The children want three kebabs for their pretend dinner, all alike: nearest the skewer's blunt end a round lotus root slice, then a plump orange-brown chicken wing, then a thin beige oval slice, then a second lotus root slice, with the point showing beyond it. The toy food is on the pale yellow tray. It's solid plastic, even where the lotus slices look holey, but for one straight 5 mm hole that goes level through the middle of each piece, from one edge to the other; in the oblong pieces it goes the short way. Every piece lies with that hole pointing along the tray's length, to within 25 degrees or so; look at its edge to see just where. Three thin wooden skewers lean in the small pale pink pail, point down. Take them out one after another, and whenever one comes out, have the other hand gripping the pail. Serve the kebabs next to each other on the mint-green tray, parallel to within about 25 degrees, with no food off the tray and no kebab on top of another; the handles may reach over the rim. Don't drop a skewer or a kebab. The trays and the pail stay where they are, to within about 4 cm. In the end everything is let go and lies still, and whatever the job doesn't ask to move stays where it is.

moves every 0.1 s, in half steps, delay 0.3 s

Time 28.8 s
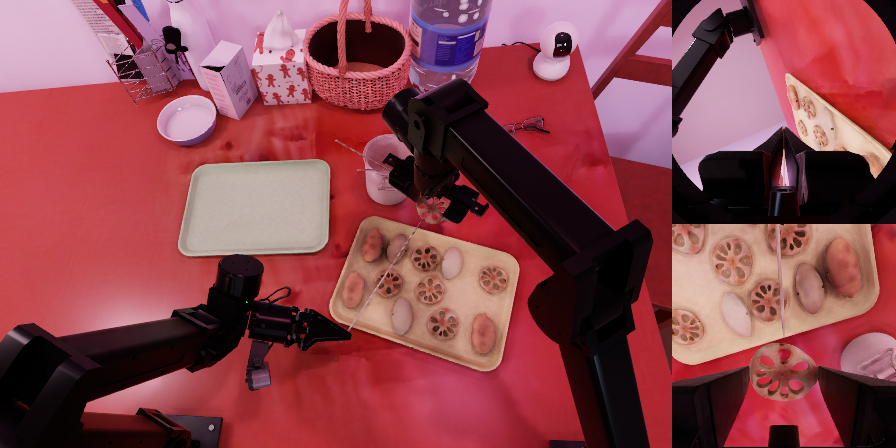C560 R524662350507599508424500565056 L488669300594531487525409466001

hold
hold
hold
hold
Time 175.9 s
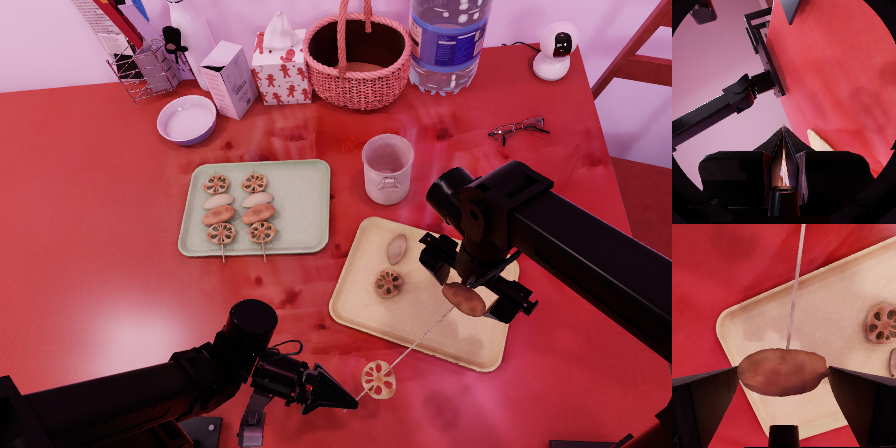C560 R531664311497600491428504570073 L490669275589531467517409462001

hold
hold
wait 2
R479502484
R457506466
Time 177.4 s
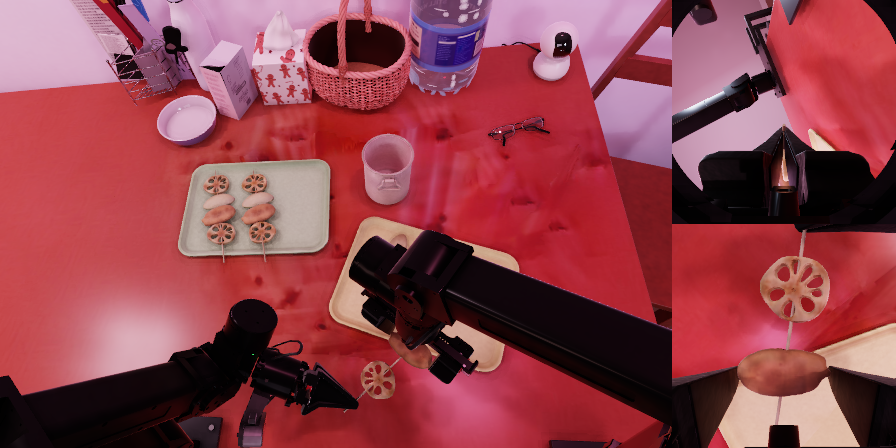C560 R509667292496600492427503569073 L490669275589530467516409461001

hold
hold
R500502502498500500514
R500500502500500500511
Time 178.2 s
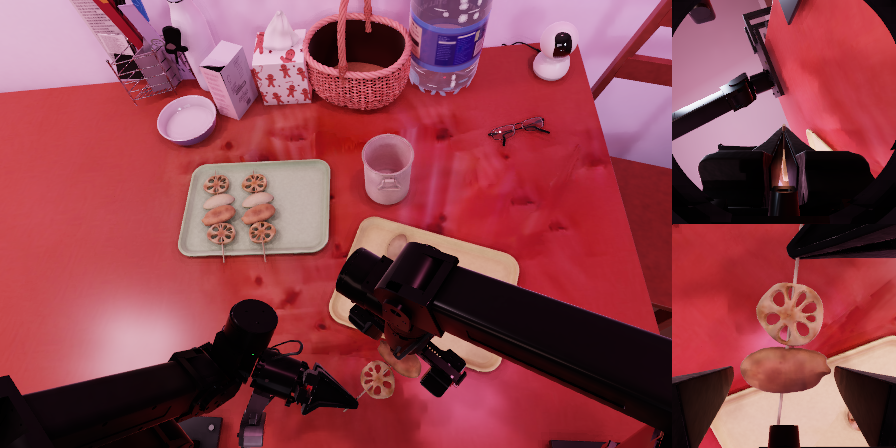C560 R506667291496600492429503570083 L490669275589531467518409462001

R500476502
R500452504
R509456533500524498500
R517470561499546494500
R521490582499560494500
R522500586501566494500
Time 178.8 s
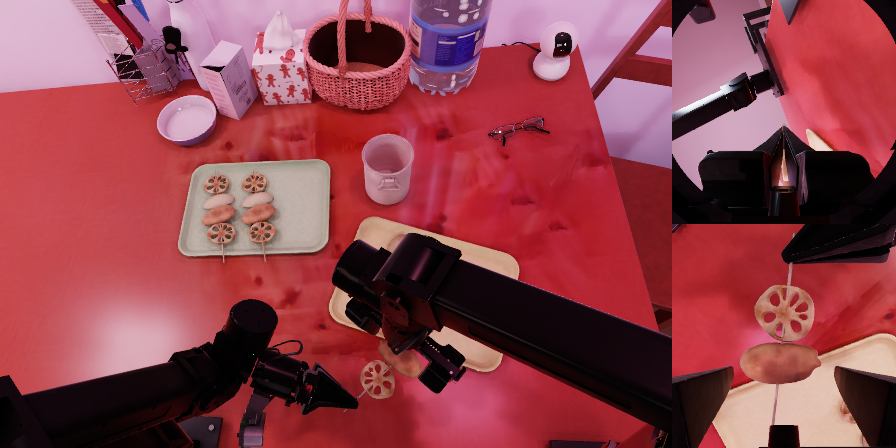C560 R505662292495600493430502571083 L490669276589531467518409462001

R525512584501568492500
R527520580501568492500
R531534576501570494500
R533544573503570494500
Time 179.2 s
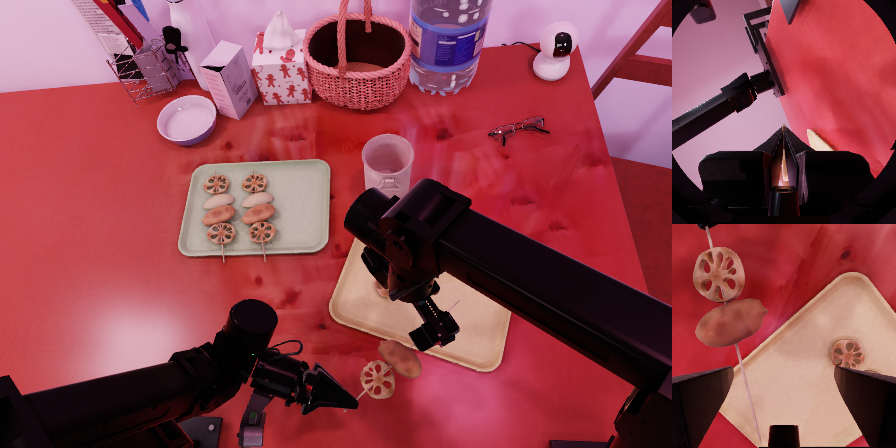C560 R508660307495600495460503592083 L490669275589531467517409462001

R534554569503570494500
R536560567504570496500
R533558557504562496500
R530552550504554496500
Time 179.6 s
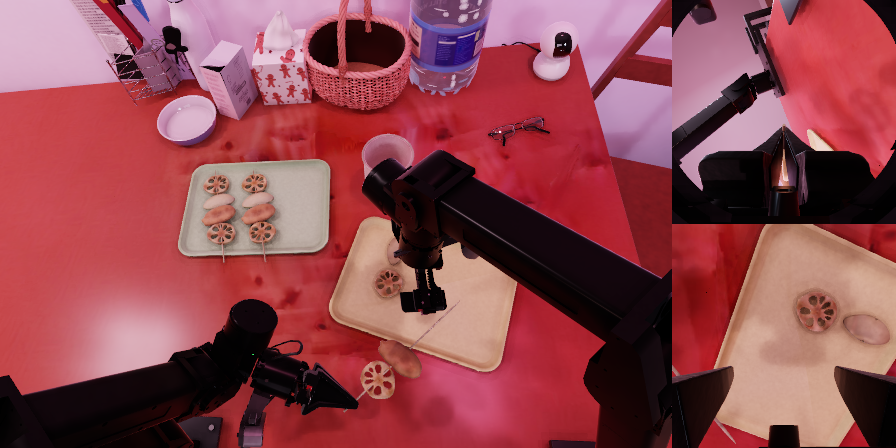C560 R514666321498600497503503600083 L490669275589531467517409462001

R516532527502532496500
R509514509500516498500
R504504500
hold
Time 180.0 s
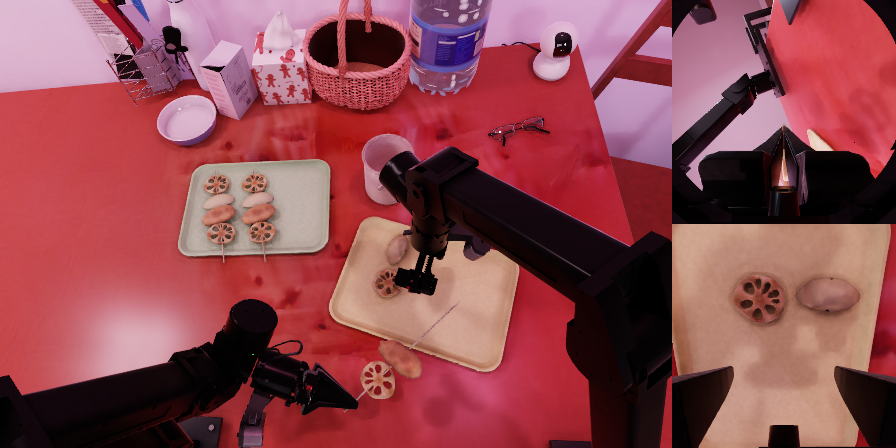C560 R519676332500600500538500592083 L490669275589531467517409462001

hold
hold
R489510517500500500495
R477516536500500500495
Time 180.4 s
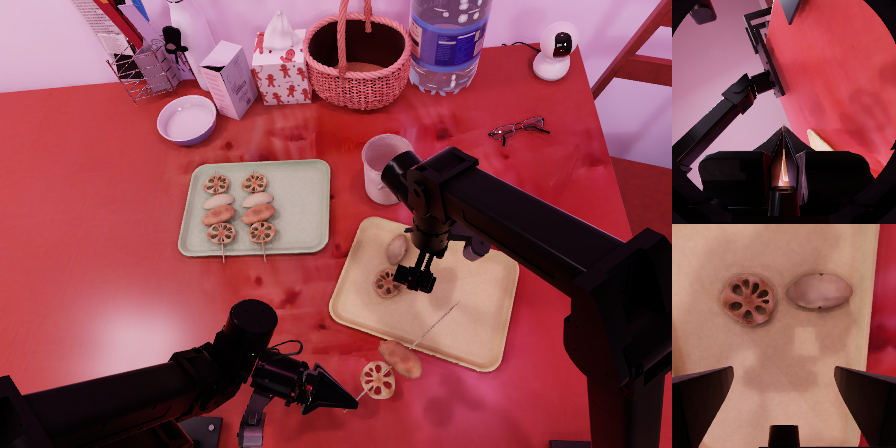C560 R519677332500600500542500591083 L490669275589531467517409462001

R466522551500500500493
R463522553498500498495
R468528545
R475534534
R487540517
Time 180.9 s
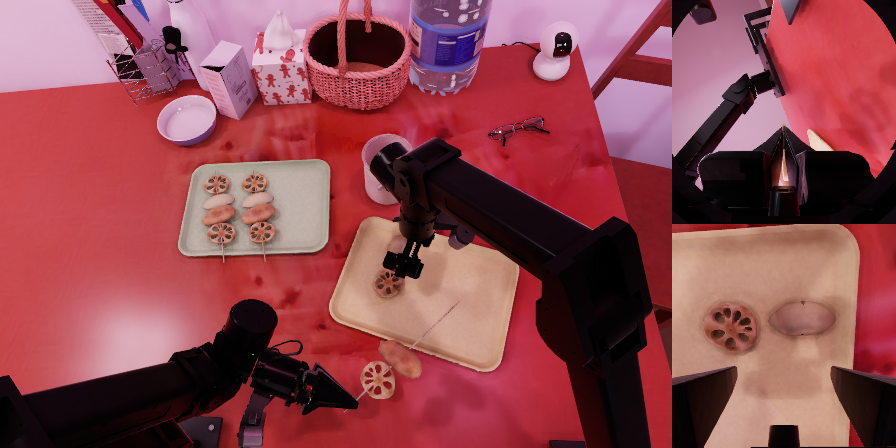C560 R514680341499600501542499591076 L490669275589531467517409462001

R496546502
R498538500
R496530500
R498516500
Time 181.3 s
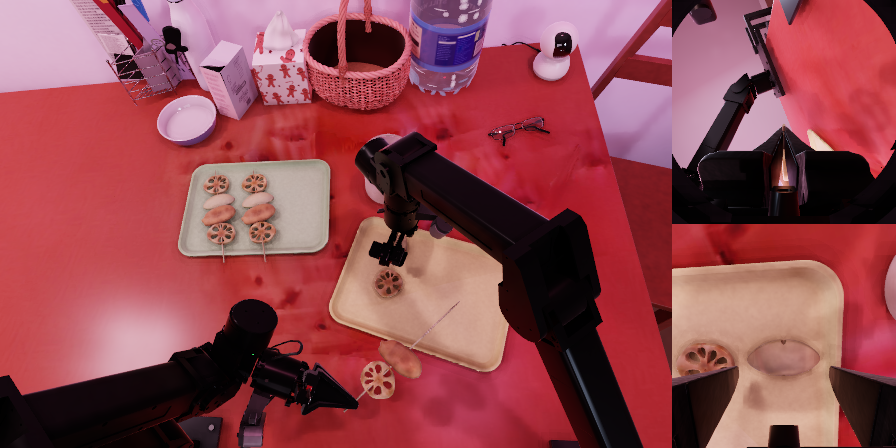C560 R510687346500600500542500591075 L490669275589531467517409462001

R498508500
R500504500
R500504498
hold
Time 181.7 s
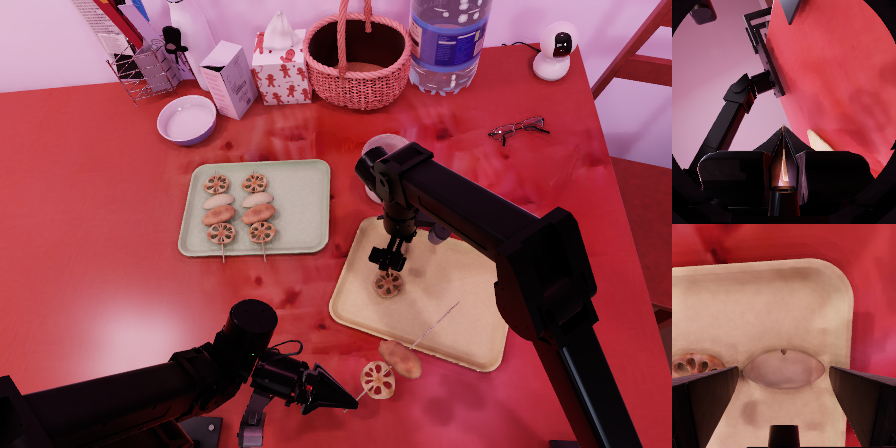C560 R510691347500600500542500591075 L490669275589531467517409462001

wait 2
R500502500500500500495
R500502500500500500495
R500502500500500500493
R500502500500500500493
R500500500500500500493
R500500500500500500495
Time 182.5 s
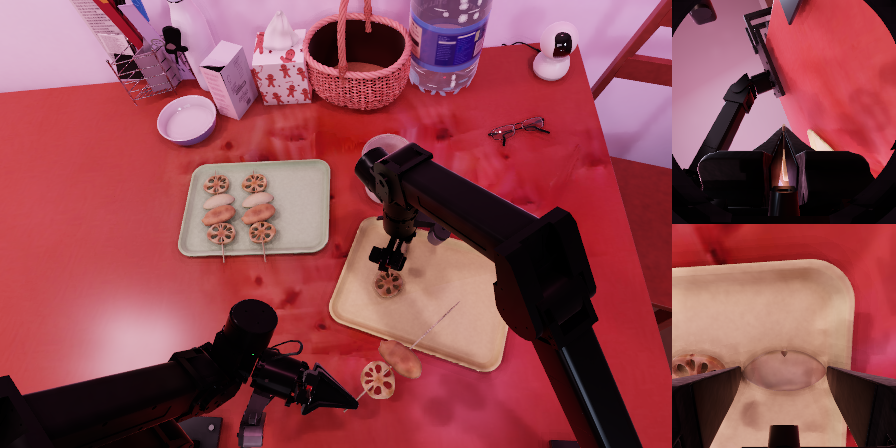C560 R510692346500600500542500591069 L490669275589531467517409462001

R500500500500500500495
R502476498500498500506
R504452498500496500500
R521432482502478498500
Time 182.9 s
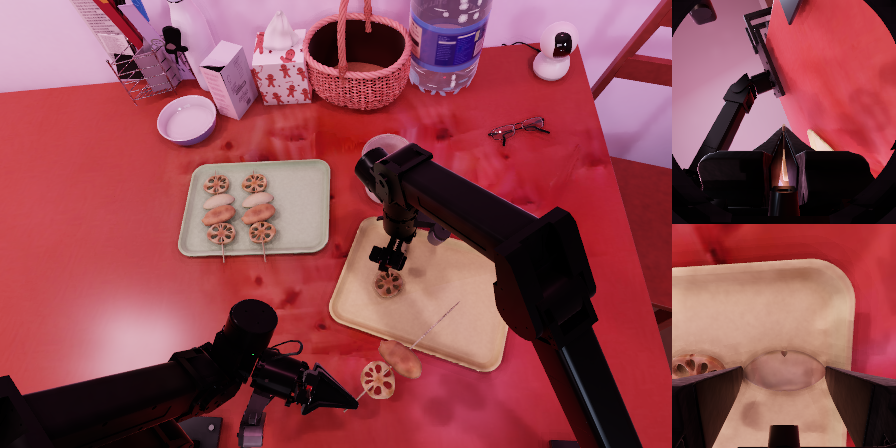C560 R510692346500600500542500591068 L490669275589531467517409462001

R537424469502460496500
R554434457501442494500
R564446452501434492500
R564448450501430492500
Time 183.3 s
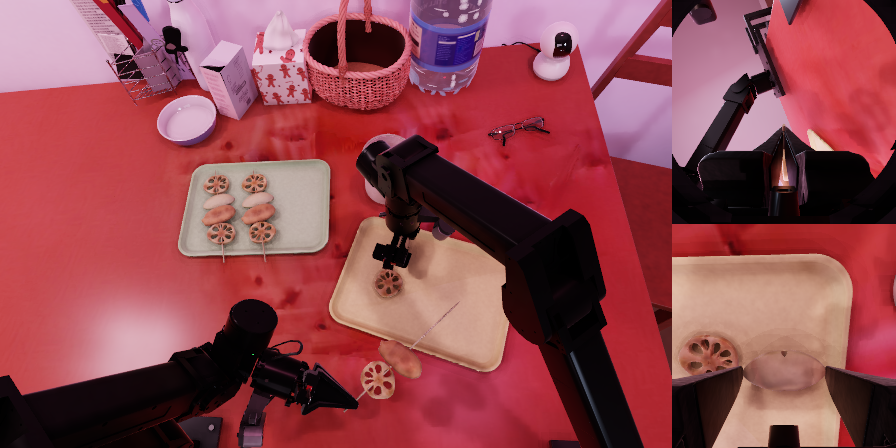C560 R512684344501600500535500594068 L490669275589531467517409462001

R560446453503428492500
R560450449503428494500
R561452444503428492500
R557454437503428494500
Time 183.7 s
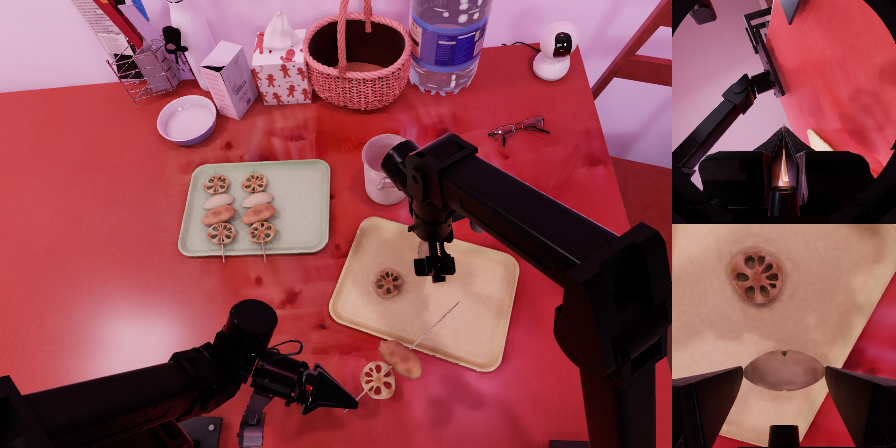C560 R523674335505600501497500600068 L490669275589531467517409462001

R554458431503428494500
R527472441504448496500
R502482454504466496500
R494490476504482498500
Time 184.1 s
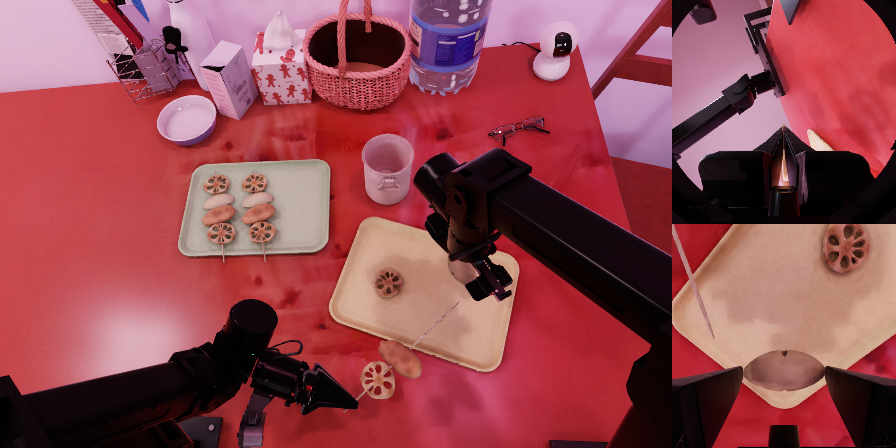C560 R534666322508600504454501589068 L490669275589531467517409462001

R497492494504492500500
R502492504
R502492504
R502492504
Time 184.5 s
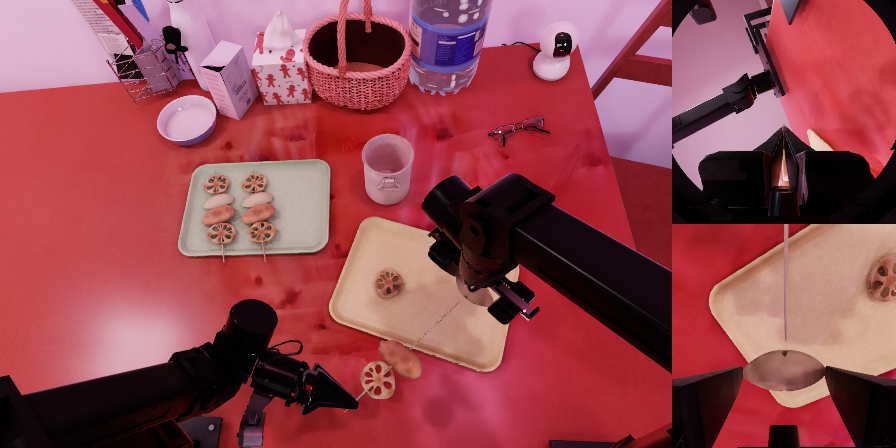C560 R536664314509599505437502578068 L490669275589531467517409462001

R502492504
R500494504
R500498504
hold
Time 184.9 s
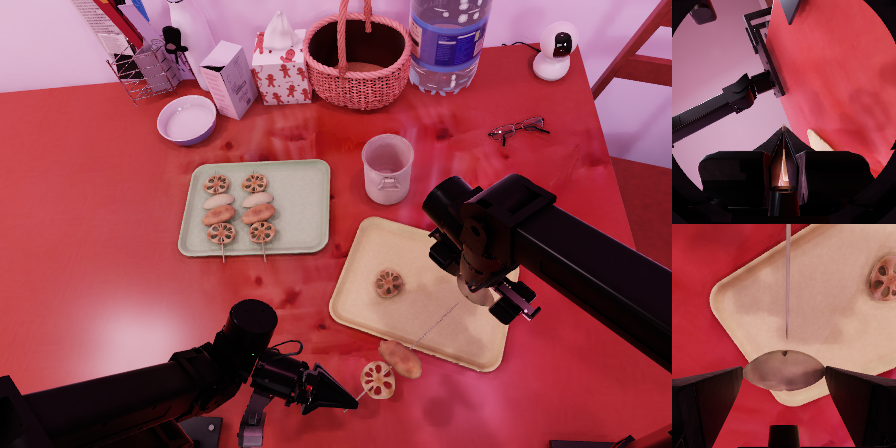C560 R536664314509599506437501577068 L490669275589531467517409462001

hold
hold
hold
R493498495504506498500
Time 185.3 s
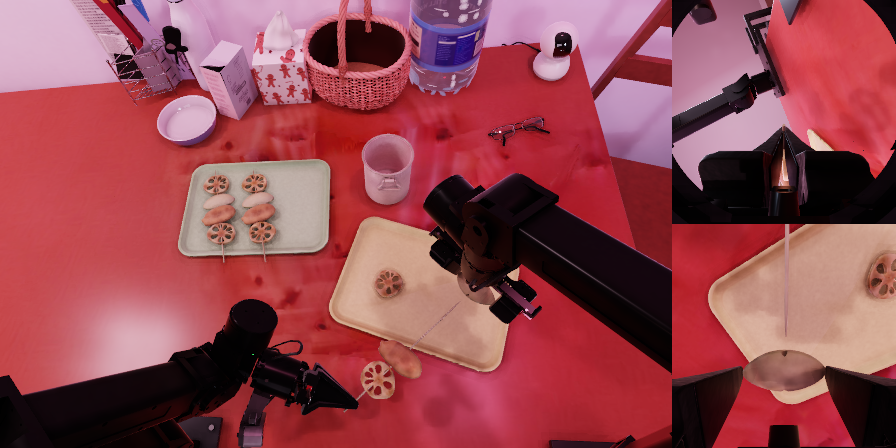C560 R536663314509599507437501577068 L490669275589531467517409462001

R489498489508510497500
R489500489506508497500
R491502493
R496502496
R495502494
R498502496
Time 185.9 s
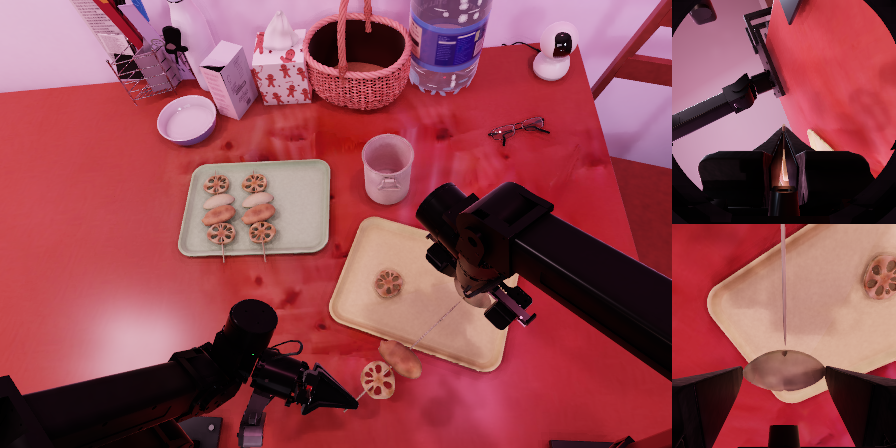C560 R535663313511599510439499579068 L490669275589531467517409462001

R498504496
R498504496
R497504494
R498502496
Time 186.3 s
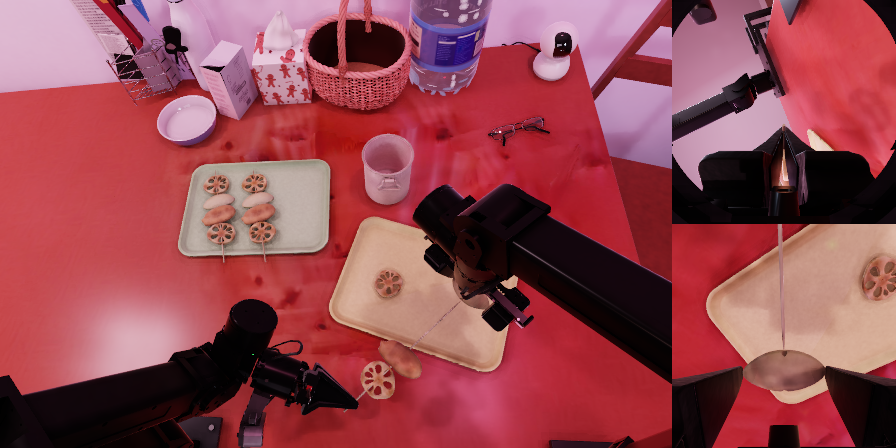C560 R534663313511599510439498580068 L490669275589531467517409462001

R498502496
R498502496
R495502494
R495502494
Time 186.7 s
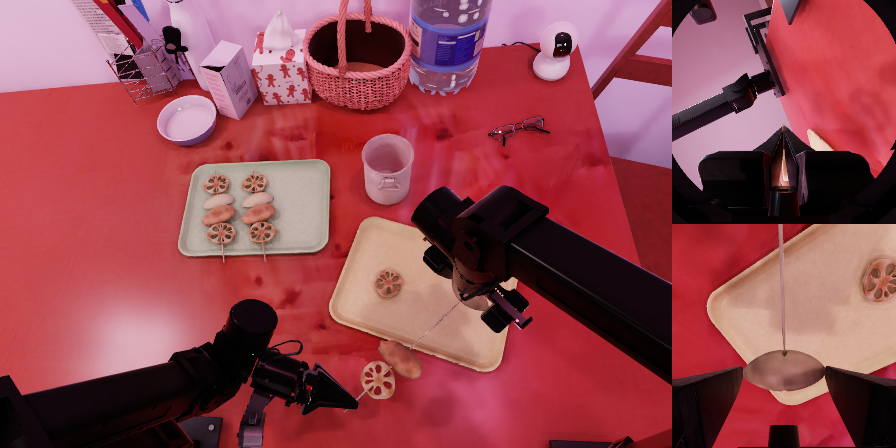C560 R534663312511599510439498580068 L490669275589531467517409462001

R495502492
R493504491
R489504489
R493502493
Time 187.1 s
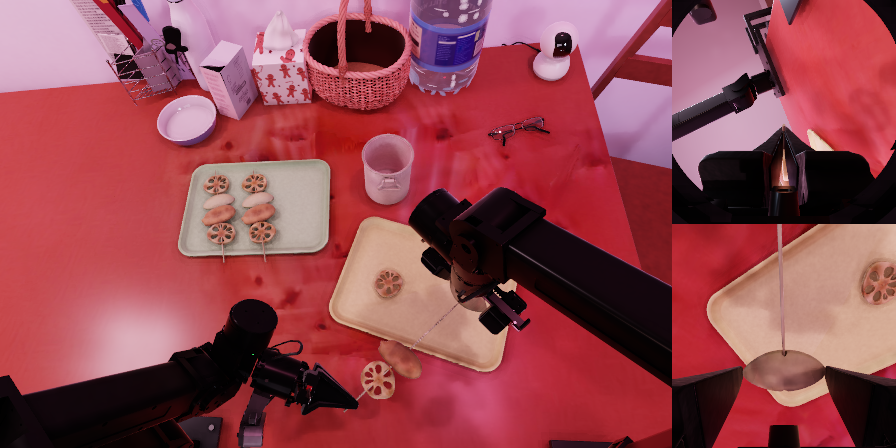C560 R533663312511599510440498580068 L490669275589531467517409462001

R498502496
hold
hold
R478504482
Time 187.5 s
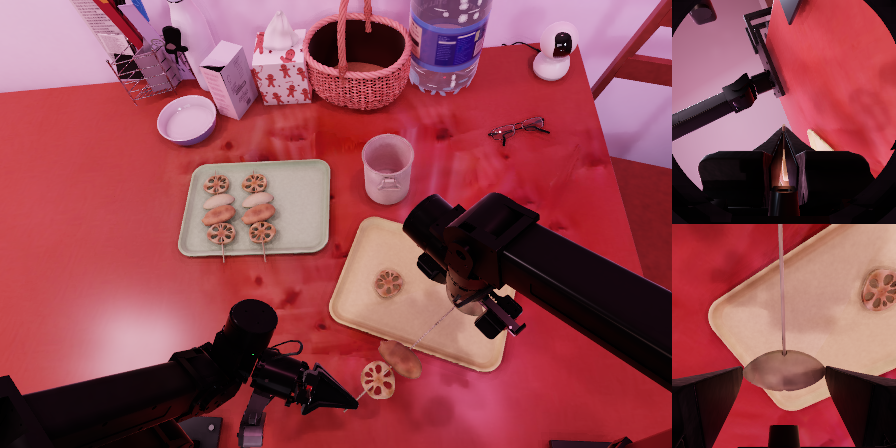C560 R531663310511599510439498580068 L490669275589531467517409462001

R457508464
R437512447
R428514440
R437512445
R446508455
